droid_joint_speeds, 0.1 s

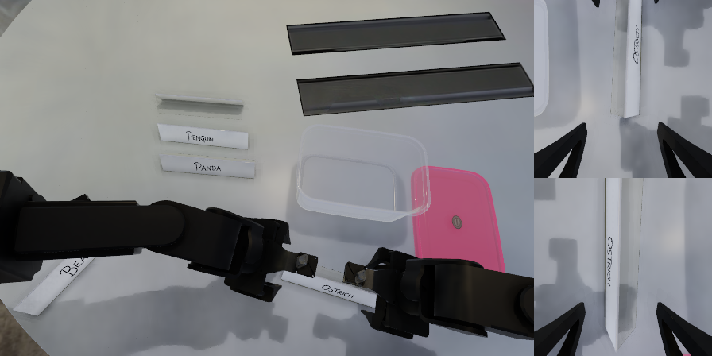R joints -92 61 113 -131 -77 3 58, 276 -182 58, 6 27 -96, 96 -26 -1, 69. L joints 90 -27 -106 111 75 -18 -41, 320 -28 73, -7 -53 -84, -97 25 -7, 69. Camera 271 2 562, 39 -2 -92, -1 -100 2

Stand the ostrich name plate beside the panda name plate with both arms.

[0.00, 0.13, 0.01, 0.03, 0.07, 0.22, -0.14, 0.30, -0.03, 0.08, 0.00, -0.01, 0.00, 0.08, -0.01, 0.30]
